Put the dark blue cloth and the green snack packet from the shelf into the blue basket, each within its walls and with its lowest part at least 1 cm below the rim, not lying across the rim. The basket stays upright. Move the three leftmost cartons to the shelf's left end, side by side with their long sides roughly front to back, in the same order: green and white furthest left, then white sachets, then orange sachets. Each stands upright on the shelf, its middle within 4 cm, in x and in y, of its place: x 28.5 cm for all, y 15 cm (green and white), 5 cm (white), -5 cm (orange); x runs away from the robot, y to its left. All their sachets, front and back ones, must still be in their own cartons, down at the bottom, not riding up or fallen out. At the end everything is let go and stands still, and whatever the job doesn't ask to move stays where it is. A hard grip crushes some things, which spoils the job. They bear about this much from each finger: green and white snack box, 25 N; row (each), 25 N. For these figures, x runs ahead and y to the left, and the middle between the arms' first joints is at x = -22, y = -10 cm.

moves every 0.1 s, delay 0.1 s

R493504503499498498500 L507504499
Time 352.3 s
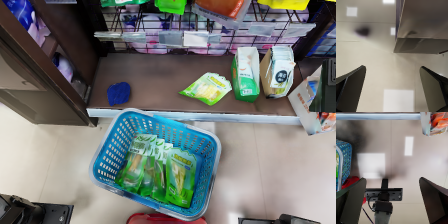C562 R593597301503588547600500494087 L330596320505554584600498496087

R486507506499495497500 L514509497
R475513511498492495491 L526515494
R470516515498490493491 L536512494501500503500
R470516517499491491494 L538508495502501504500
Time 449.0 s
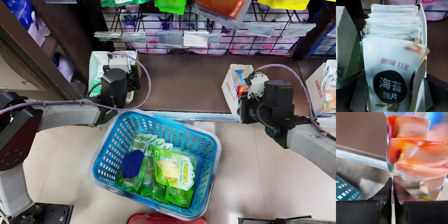C562 R561658331480568570598509519002 L458653372500525597600501499067

R479493525506511498500 L501505495498504500500
R476494524506511498500 L501505495498504500500
R475496523505512498500 L501505495498504500500
R478496523504511498500 L501505495498504500500
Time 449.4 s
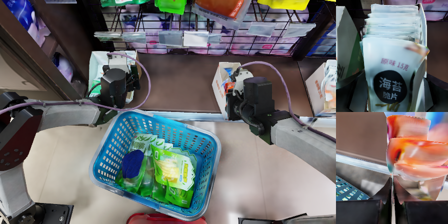C562 R550657335482567571598508518002 L458653372500525597600501499067

R475496523504511498500 L501504494498504500515
R475497522504512498500 L500504495498503500515
R478500518503511497500 L501503496498502501510
R476502516502511497500 L500501491
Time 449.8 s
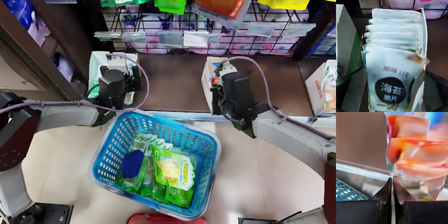C562 R537656340482565574598508517002 L458653372503526597600500497081

R476503516501511497500 L500500485
R480504515501511496500 L499499484
R477505513500511496500 L501495477
R476507511500511496500 L501493470
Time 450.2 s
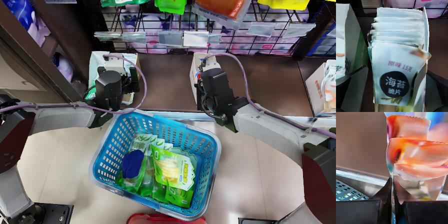C562 R526655344483564575598509516002 L456651369504526597600500496081

R481507510499511496500 L502495469
R479508509499511495500 L502490466
R478508509499511495500 L499490463498497501500
R480508509500511495500 L497493463497497501500
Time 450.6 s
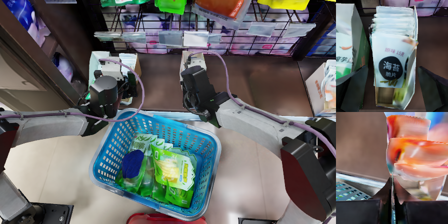C562 R514655347484564575599509514002 L457645359507525597600500493081

R480510506500510495500 L495491461497496502500
R482510505500511494500 L493492460496496503500
R481510507500511494500 L491493457496496503500
R479510507500510494500 L483493459496496503500
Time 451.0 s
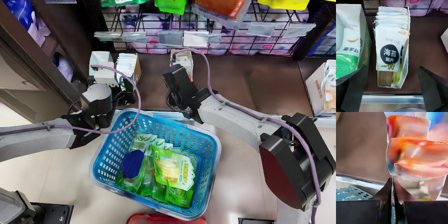C562 R503655349484564575599509512002 L457637348508523597600498492081

R479511505500510494500 L475496461496495504500
R483511504500510494500 L471500466495495505500
R484512503500510493500 L467503469495495505500
R485512503500510493500 L463507472495496505500
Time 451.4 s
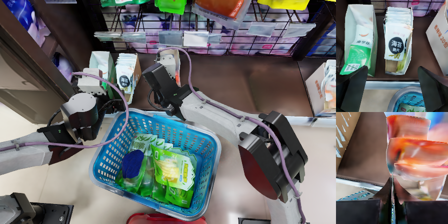C562 R491654350485564575599510512002 L450630338507522597600496493081

R485512504500510493500 L458509473494497505500
R494513502500509493500 L469511481494497505500
R497515501500509493500 L469510483494498505505
R498517501500509492500 L468513481494499506505
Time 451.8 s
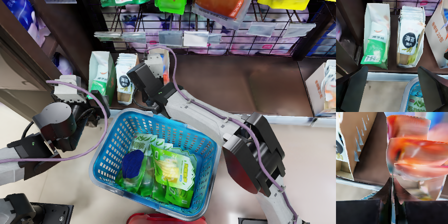C562 R483654351485564575599510511002 L440627331506521598600495495082

R493516504500509493500 L460514477493499506500
R496516502500509493500 L470511482494500506500
R501518500500508493500 L475511484494501507500
R507519500500508492500 L478516485492502508500
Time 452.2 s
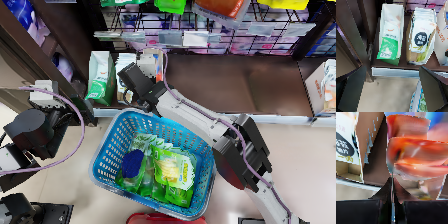C562 R477655351485565575599510510002 L429624326504519598600494497085

R508519502501508492500 L476519485492501508500
R508518503502508493500 L479516486492501507500
R507517502502508493500 L484517488492501507500
R507515502502508494500 L488518490492502507500
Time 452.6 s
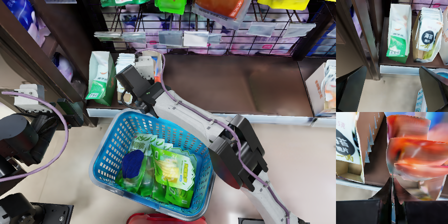C562 R476657351487566574599509510002 L422623323504519598600495497085

R508514503502508494500 L490519491492501507500
R509514503502508494500 L491519492492501507500
R509514503502508493500 L491518492493501506500
R509515503502507493500 L490517492493501506500
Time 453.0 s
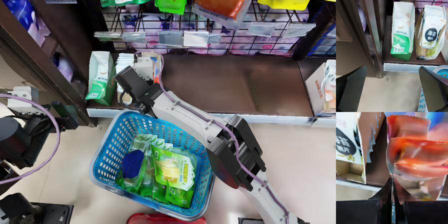C562 R475658351487565574599510509002 L419623321504521598600496497085

R509515502502507493500 L490516492493501505500
R510515502502507493500 L493515494493501505500
R510514502502507493500 L496517495493501505500
R510514502502507493500 L498518496493501506500
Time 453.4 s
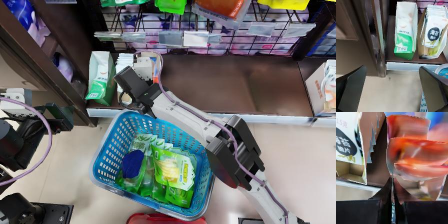C562 R475658351487565574599510509002 L417623320504520598600496497085

R510514502502507493500 L499518497493500505500
R510513502502507493500 L498516497493500505500
R510511502502507494500 L499516498494500505500
R510507502502506495500 L499514498495500504500
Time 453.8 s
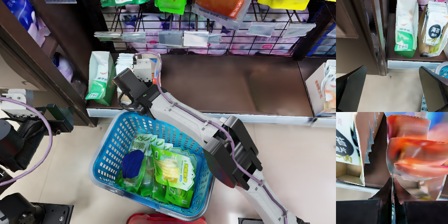C562 R475661351491565575600506507002 L417625319504523597600498496085

R509502503502505497500 L500510499496500503500
R508501503501503498500 L500507499497500502500
R505502502 L501504500
R503501501
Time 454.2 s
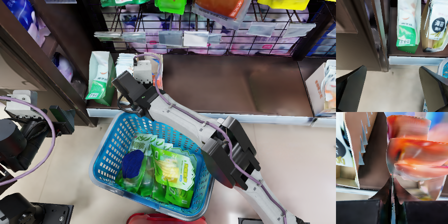C562 R477661352495564576600504503002 L416627319504527596600500496085

R502502501 L501498500
R501502500 L500497501
L500497501
R500502499 L501497501
R500502499 L501497500
L501497500
R500502499 L500497501
L500498501
R500502499 L500498501
L501497500
R499502499 L501498500
L501498501
R499501499 L500498501
R500501499 L500498501
L501497500
R500501499499500500524 L501497500
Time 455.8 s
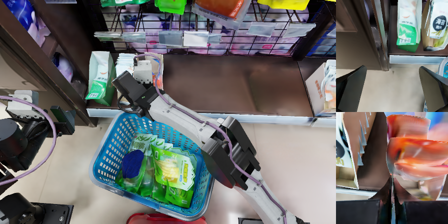C562 R477661352495564577600504503002 L416627319503527596600500496085

R500501499499500500524 L500498501
R500502498499499500516 L500498501
R500501498 L500498501
L501497500
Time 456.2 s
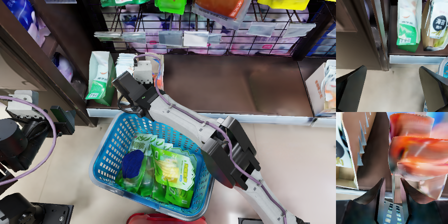C562 R477662352495564577600504503024 L416627319503527596600500496085

R500500498 L500498500
R500498498 L500498501
R500497498
R500487497
R500478496
R500462492
R499446488
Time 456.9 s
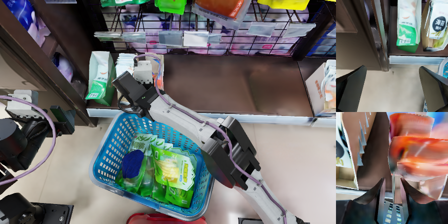C562 R478661351496565576600502503024 L416627319504527596600500496085

R499433479
R498423469502501503500
R497432472503501503500
R505437474505501504500
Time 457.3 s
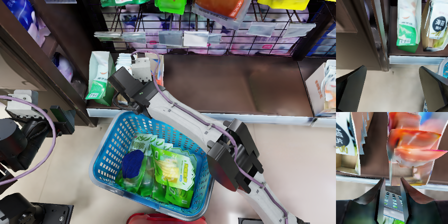C562 R477650344496568573600501505024 L416627319504527596600500496085

R518445476505503503500
R526454477504504502500
R532458482505504503511
R536463484506504503511
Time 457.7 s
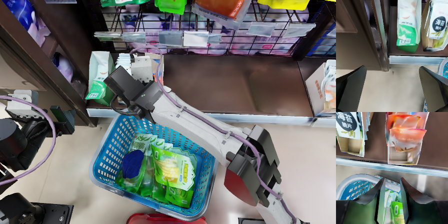C562 R483641335495569572600501506028 L416627319504527596600500496085

R539467485506504504507
R524466496508503506500
R523464499509503507507
R528466500509503507507
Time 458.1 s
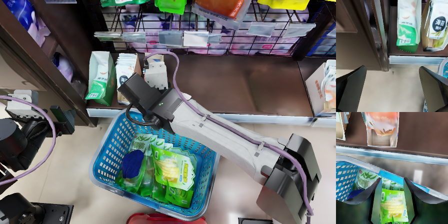C562 R493639328496569572600500506037 L416627319504527596600500496085

R538469494507503505505
R528467499508502505500
R522466500508500506507
R518470500507500505506
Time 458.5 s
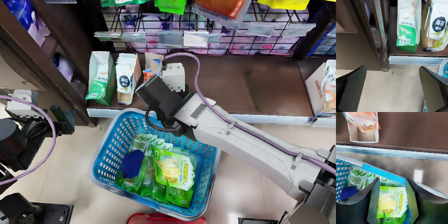C562 R504635324498568573600500503044 L416627319504526596600500496085

R521476497506500504500
R518475499506500504500
R515476500506499504500
R510476503506499505500
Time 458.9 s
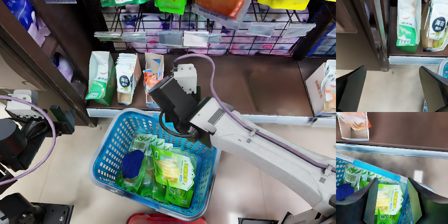C562 R511634321498568573600500503047 L416627319504526596600500496085

R508478503506499504500
R507479503506499504500
R506478503506500504500
R507478503506500504500
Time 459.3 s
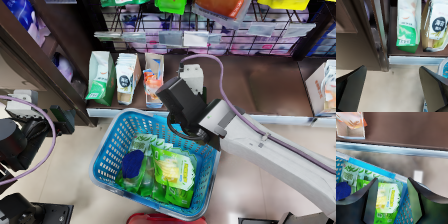C562 R514633320497568573600500503047 L416627319504526596600500496085

R507478504506500504500
R506479504505500504500
R503480505505500504500
R501481505505500504500
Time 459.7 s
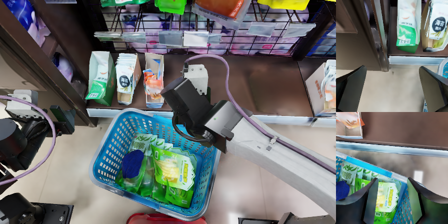C562 R516632319497568573600501503047 L416627319504526596600500496085

R501481505505500503500
R501481505505500503500
R501481505505500503500
R500483505505500503500
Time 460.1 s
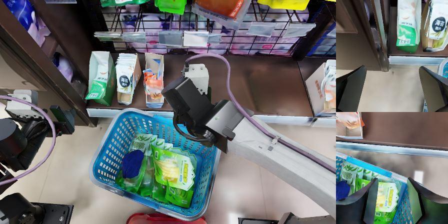C562 R516631319497567574600502503047 L416627319504526596600500496085

R499487505504500503500
R498492504503500502500
R498496504
R498497502
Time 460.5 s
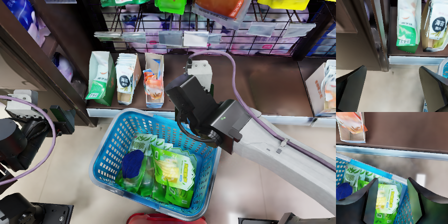C562 R516628320495565576600504503047 L416627319504526596600500496085

R499498502
R499498501
hold
hold
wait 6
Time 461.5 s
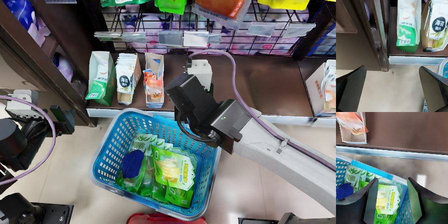C562 R516627321495565576600504504047 L417627319504526596600500496085

hold
hold
hold
hold
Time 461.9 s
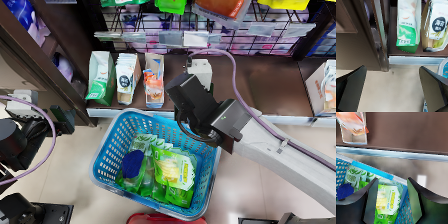C562 R516627321494565576600504504047 L417627319504526596600500496085

hold
hold
hold
hold
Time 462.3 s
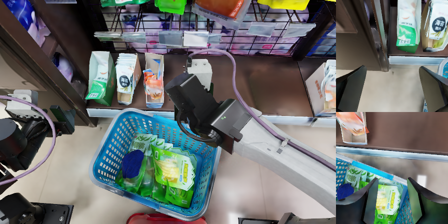C562 R516627321494565576600504504047 L417627319504526596600500496085

done
